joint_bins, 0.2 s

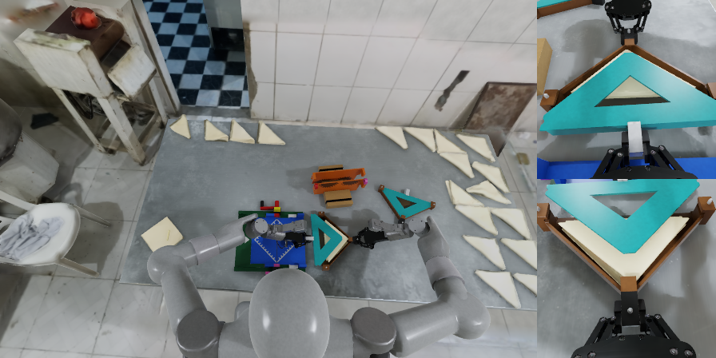R joints 56 72 -83 -65 47 -23 76, 373 -342 31, 2 76 -65, 100 -2 0, 18. L joints -64 28 94 -87 -53 11 -26, 377 -128 43, 0 -85 -53, -100 0 0, 15. Camera 14 45 1227, 49 -1 -87, -1 -100 0

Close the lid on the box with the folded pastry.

128 128 128 128 128 128 128 14 129 126 129 131 129 126 128 0
